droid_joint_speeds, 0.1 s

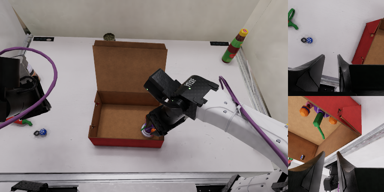R joints 45 90 76 -65 -1 104, 206 -48 139, 12 14 -98, -84 -51 -17, 24. L joints -8 60 65 -57 -10 -23, 250 288 212, 62 10 -78, 28 -95 10, 28. Camera -1 5 702, 51 -4 -86, -2 -100 4

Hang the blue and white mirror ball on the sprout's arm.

[0.01, -0.01, 0.01, 0.02, 0.02, 0.00, 0.73, -0.17, 0.05, -0.10, -0.08, -0.42, -0.80, 0.66]
